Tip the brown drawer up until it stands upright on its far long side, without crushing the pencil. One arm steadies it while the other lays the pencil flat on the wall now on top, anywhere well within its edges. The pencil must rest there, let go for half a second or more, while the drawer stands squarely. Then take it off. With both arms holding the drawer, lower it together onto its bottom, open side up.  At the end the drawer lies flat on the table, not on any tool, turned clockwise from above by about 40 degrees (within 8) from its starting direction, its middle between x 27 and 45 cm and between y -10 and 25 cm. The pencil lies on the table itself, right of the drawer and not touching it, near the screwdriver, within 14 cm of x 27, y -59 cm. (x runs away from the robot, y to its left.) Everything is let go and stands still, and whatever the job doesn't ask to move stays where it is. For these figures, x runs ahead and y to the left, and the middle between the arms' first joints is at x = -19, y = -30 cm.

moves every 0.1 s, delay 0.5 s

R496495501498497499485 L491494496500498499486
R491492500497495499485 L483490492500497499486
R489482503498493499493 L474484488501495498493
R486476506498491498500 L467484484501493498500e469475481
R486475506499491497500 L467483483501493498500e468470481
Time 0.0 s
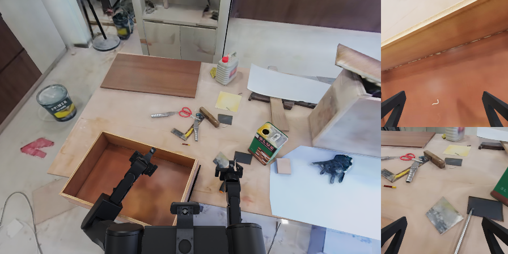C556 R556788381499538593600501501099e567797265 L442787383499582557579536450099e390769299

R485478505498491497500 L466483483501493501500
R485480504497491497500 L471487481501493498500
R486479505498491497500 L472487481501492496500e476473477
R486480505498491498500 L467486481501490498500e474466477
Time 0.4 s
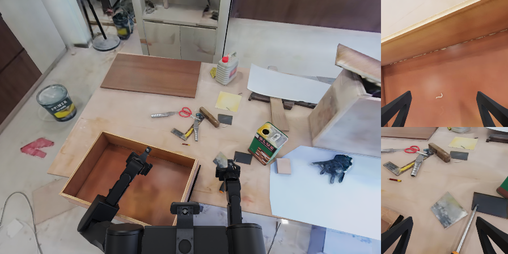C556 R552786381492546589600501508084e569797268 L434782380498583556585531457084e385766296

R486483504497491498500 L466486481501490499500
R486484504498491497500 L472490480501491496500
R486484504498490497500 L470491480501489496500e482470474
R485486504496490497500 L467490479501487497500e481464475
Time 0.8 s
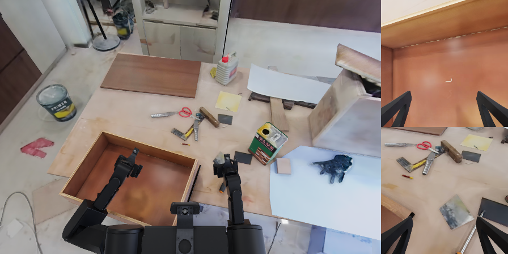C556 R547781382484551584598500519084e572796276 L423777374495582557589529465084e377758289

R488488505497492497500 L471491481501490500500
R485489505497491497500 L475494481501489497500
R484493504495490497500e519485527 L473495479501486494500
R488494505496492498500e522484524 L477495484501490497500e492474482
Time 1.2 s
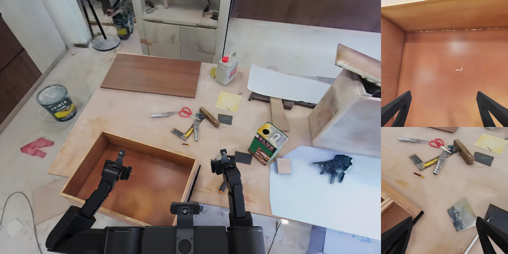C556 R542775383475557578595500531084e575794285 L411773368492582557595523480084e369748279

R491496506496491495500 L478495484501489498500e493476483
R485498504493489496500 L473494481500486497500
R488498505496493497500 L484499485500491496500
R489497507497493497500e522479523 L483500486502490496500
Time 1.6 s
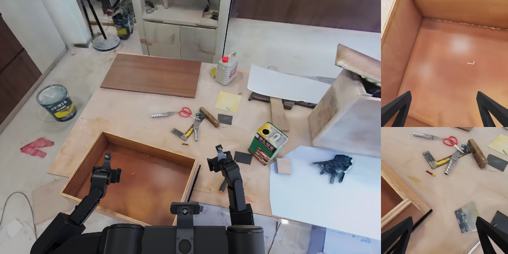C556 R535770384466562571590500543084e577791294 L399770360486582556598518499084e364739270

R484503503493489497500e526473527 L478499483502485494500
R486502507493488493500 L477506476501482492500e506507475
R484501508493489496500 L478505478502482492500e506507478
R480506506492488497500e510474528 L480504478501482493500
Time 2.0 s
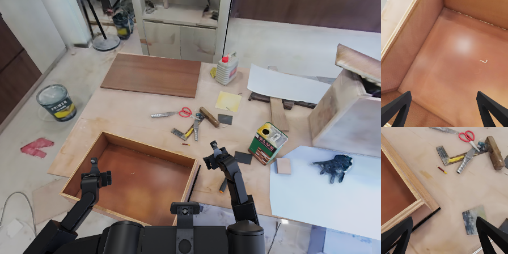C556 R530768385460568562584500554084e582785303 L389769353481582553598512517084e363733261

R480507506491488497500e512471530 L482505480502482492500
R486507507493488493500 L484507480502483492500
R488508508493490495500 L483507480502482492500
R482510505491489496500e502473526 L485508480501481493500e504502490
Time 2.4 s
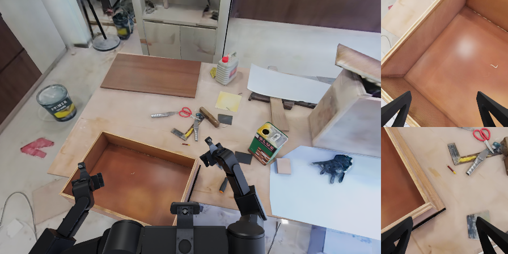C556 R523767386454575548574502568084e589776315 L378768346474582551591504540084e364735253

R479509506491488497500e501469529 L486507481501481493500e502498492
R484508508493488494500 L490508482500484493500
R489511509492491495500 L490506484502483494500
R484513506492490496500e492475523 L493510484501483493500
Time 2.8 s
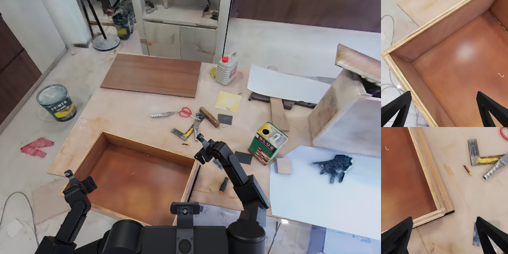C556 R516768388450581531561507579084e590767325 L372769338472584546578492562084e367738247

R481510504493491497500e493472523 L495510487501486494500
R491508507496493495500 L495506491501489496500
R493508505496495498500 L497506492501490496500
R491509502495496499500e496481513 L498506493501492497500
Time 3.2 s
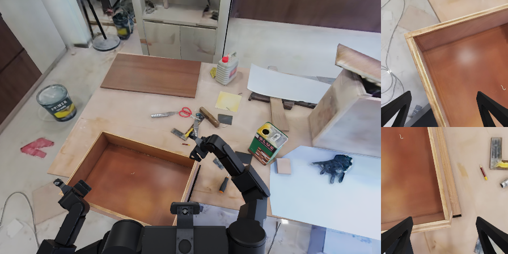C556 R509770389450585515548513587084e589758334 L367771332468586541561485578084e368739245

R491507501496496498500e498476514 L498506494501493498500
R498504506499497496500 L499506495501493498500e500501500
R500505505498498498500 L499506495500494498500e500500501
R497509502496497498500e497482510 L501504495500495497500
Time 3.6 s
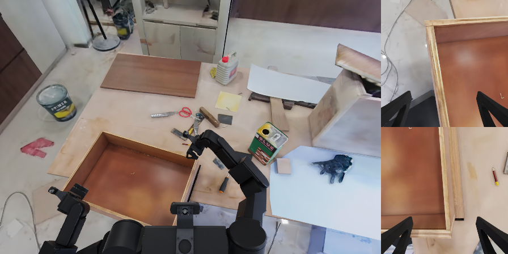C556 R503773390452588501537519591084e586749342 L365773327468588536543480588084e369741244

R495506501497498499500e499476511 L499502497500496499500
R501501505501500497500 L501502499
R503502502 L501502500
R504505500 L501502500
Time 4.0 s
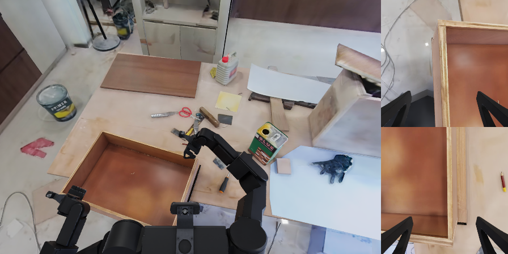C556 R500774391453588495532522592084e584743346 L365775325469589534534477591084e369742244

R504504500
R504504500
R503503500
R502502500
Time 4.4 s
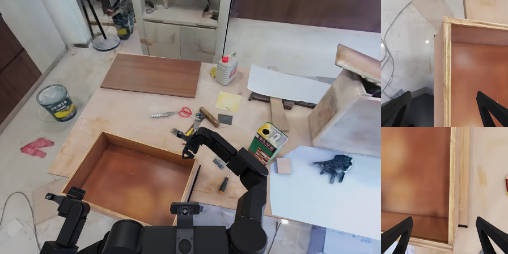C556 R497775390454588492529524593084e583739348 L364775325468589533531477592084e369742244

hold
hold
hold
hold
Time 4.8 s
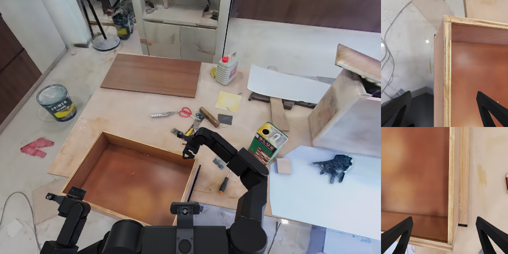C556 R498775390454588492529524593084e583739348 L364775325468589533531477592084e369743244

hold
R498512499500500500496 L500511505500500500496
R496523498 L500522509
R497527498e497499502 L500528508
R496529494e496499502 L500527504
R499523496 L499520503
R500510501 L500512501
R499508500 L500511500
R498511499e497497502 L499510501
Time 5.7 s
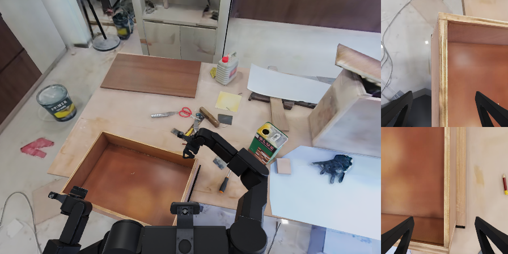C556 R497780391452588494530523592081e583739348 L365781328468589533531477592081e371747246

R498513497e497497502 L500512500e511516498
R500511498 L500511499e511516498
R499505500 L503511499
R499506501 L502510499
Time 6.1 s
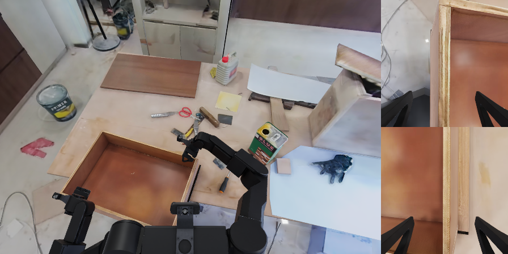C556 R497785391454588493530523592081e582739348 L364786329468589533531477592081e374753246

R499507500 L500509500
R498506500 L501510499
R498504499500499500479 L501507498500500499480
R498504499500499500479 L501504499500500499480
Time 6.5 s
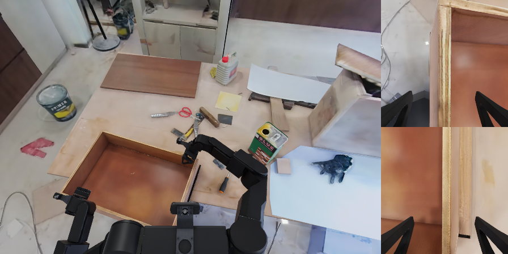C556 R497790390454588492530524592081e582739349 L364790329467589533530477593081e377757246

R498503499500500500491 L500503499500499499491
R497503499 L500502499
R497502498 L500502499
R497502497 L501502499
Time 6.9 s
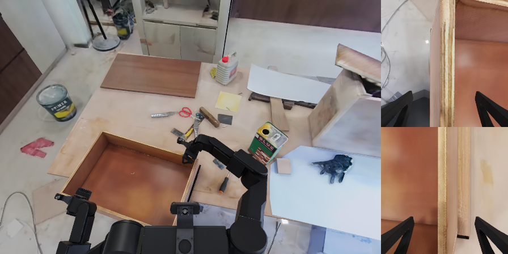C556 R497791390454588492530524592069e582739349 L364792329468589533531477592070e378759246

R498502498 L500502498
R498502498499499500460 L500501499500500500460
R498502498499499500460 L500501499499500500460
R498501499499500500460 L500501499499500500460
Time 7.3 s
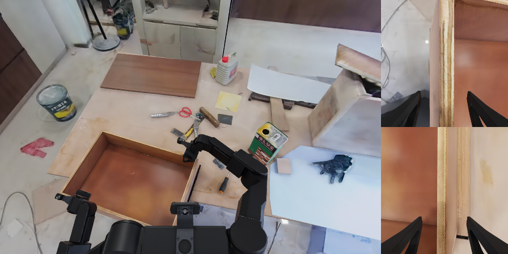C556 R497791391454588493530523592059e582739349 L364792329468589533531477592059e378759246

R497500499500500500476 L499499500500500501476
R498500499500500500486 L499499500500500501480
R498500499499500500486 L500499500500500500480
R498500499499500500486 L500499500500501500480
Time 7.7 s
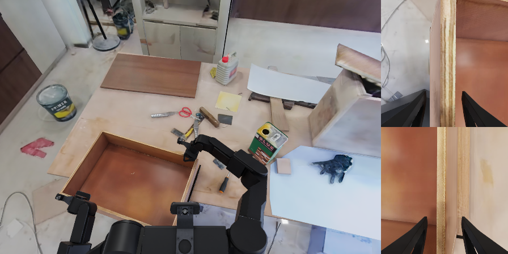C556 R497791391454588493530524592024e582739348 L364792329468589533531477592025e378759246

R498500499
R498500499
R498500499
R498501499
R498501499
R498500499
R498500499
R498500499
R498500499
R498500499
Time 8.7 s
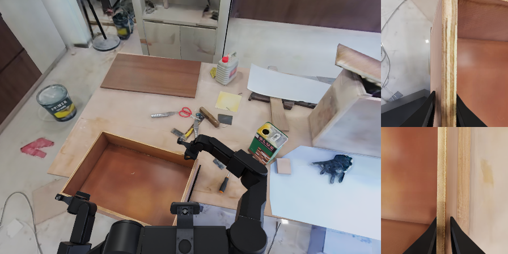C556 R497791390454588492529523593015e582739348 L364793329468589533530477592022e378759246

R498500499
R498500499
R498500499
R497497501500500501490 L499497502501500501490
R496493502501499502490 L498494503
R491482505503499504490 L494485507504500504490
R487471508504499507490 L490477510506500507490
R487464508504499507490 L490469511506500507490
R487460507504499508490 L490460512507500508490
R488453507504499508490 L491450512507501509490e486483509
R490446508505498509490 L492442513508501510490e483477509
R491441510507498509490 L494441516510502509490
R493436513508499508490 L495440518511503509490
R491437514508499508490 L494445517511503509490
R490440514508499508490 L493450516511502508490
R490448511508500508490e507475505 L491455519510503509490
R492451509508501508490e510476504 L490459523510505508490e490486509
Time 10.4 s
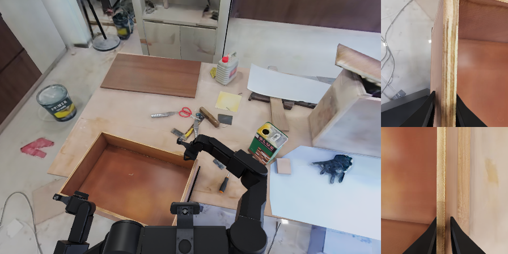C556 R497789388453588489530527591015e582738348 L364787327467590529529480593022e375755247

R493453504508502508490 L486460529510506508490
R492453500508504508490 L482458532510507509490
R490455494508505508490 L475457538510507509490
R490459490507505508490 L473456542510508509490
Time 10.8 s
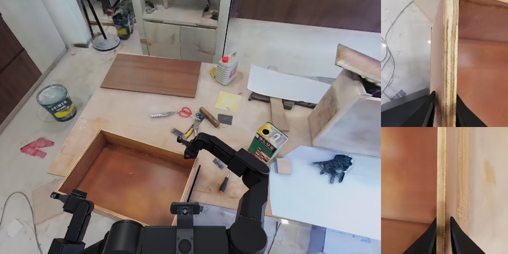C556 R497785388453588490530526592015e584737348 L364783328467589530530479593022e372751248

R488461487507506508490 L471456546510509509490
R487462486507506508490 L471455548510509508490
R488461490507504508490 L475455541510507508490
R486461491508503508490 L475453541510507508490
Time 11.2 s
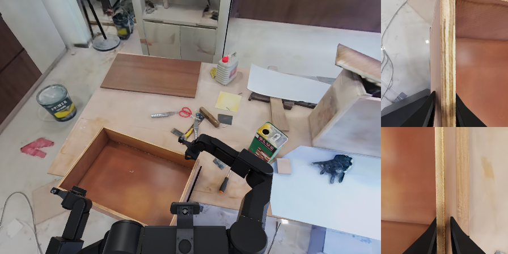C556 R498783386453588496539525589015e588736347 L361782334470589534539479590021e371750250

R485461492508506508490 L474453545510508507490e487479525
R484461492508504508490 L475451542510507508490e486477524
R481461492507504508490 L474448541509506508490
R480462493508506508490 L473450545510507507490
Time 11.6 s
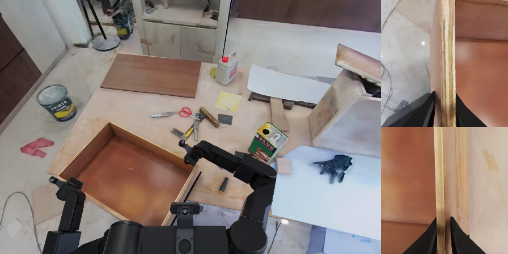C556 R498783380453588501549525583015e591738345 L356782344474589538550479584021e370750256

R478463493508504508490 L471450543510506507490
R475463493508503508490 L470448542510505507490
R474464493508504508490 L469449544510506507490
R477464495508501508490 L474449533510503506490
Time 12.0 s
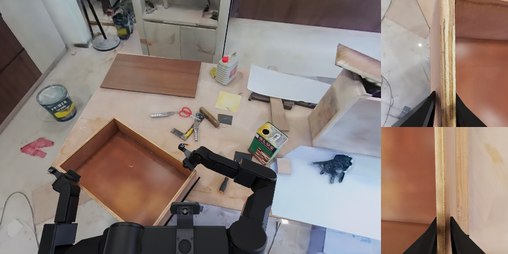C556 R496783374454589508559524577015e591741343 L350782356479589541560478577021e368747264

R477464497507499508490 L475448527510501506490
R478463499508501507490 L476448529509503506490
R477465498508501507490 L476450530510503505490
R478465500508499508490 L477449526511501505490
